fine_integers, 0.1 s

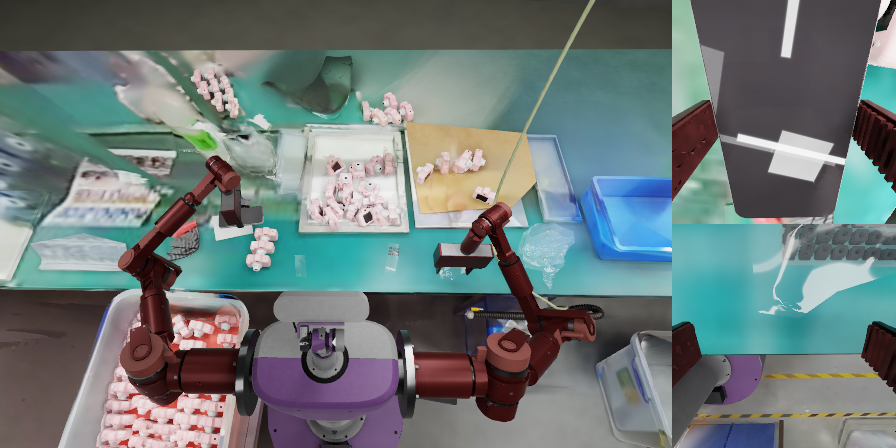R 375 -401 79, -1 1 -100, -2 -100 -1, 92. L 566 341 108, -1 -1 -100, -99 -14 1, 75. Camera -113 -39 1284, 48 3 -88, 2 -100 -2
37463,-40114,7917,-31291,234,236,9200,56607,34123,10809,23675,-20468,27,7457

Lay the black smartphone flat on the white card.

37611,-40244,8101,-31301,245,226,9200,58202,39057,9665,24269,-19801,41,6736
